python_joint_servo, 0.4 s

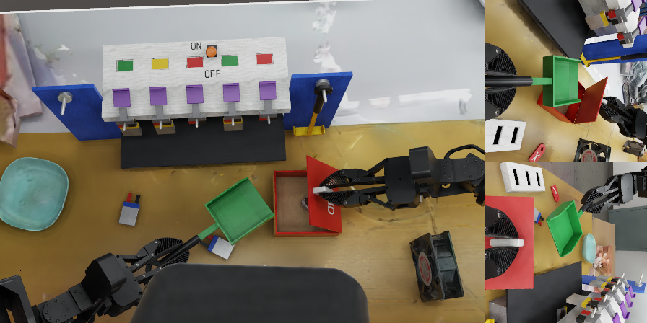R joints -41 -62 93 -79 -41 -37 40, 307 -160 144, 3 91 -42, 100 -3 0, 10. L joints 2 75 -67 -122 27 -8 9, 209 110 140, 44 -72 -54, -85 -53 0, 14. Camera 96 1 1104, 27 -1 -96, -4 -100 0
right.servo_j([-0.709, -1.082, 1.615, -1.373, -0.716, -0.653, 0.706])
right.gripper.move(0.010)
left.servo_j([0.028, 1.311, -1.170, -2.123, 0.479, -0.148, 0.161])
left.gripper.move(0.014)

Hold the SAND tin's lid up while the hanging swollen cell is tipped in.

right.servo_j([-0.843, -1.163, 1.641, -1.720, -0.577, -0.190, 0.556])
right.gripper.move(0.000)
left.servo_j([-0.005, 1.281, -1.154, -2.004, 0.478, -0.205, 0.048])
left.gripper.move(0.000)
